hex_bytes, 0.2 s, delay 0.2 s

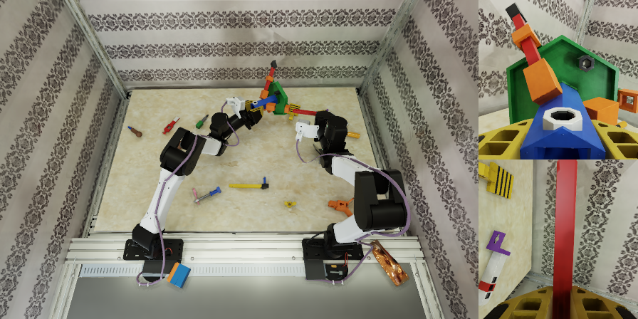R 284 779 615, 2 27 96, -7 -96 27, 12. L 55 819 695, 82 -19 54, 49 -26 -83, 38. Camera 966, -2 87 49, 100 2 0

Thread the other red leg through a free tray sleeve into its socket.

8117FA807800800800FFF800800800800800800FFF
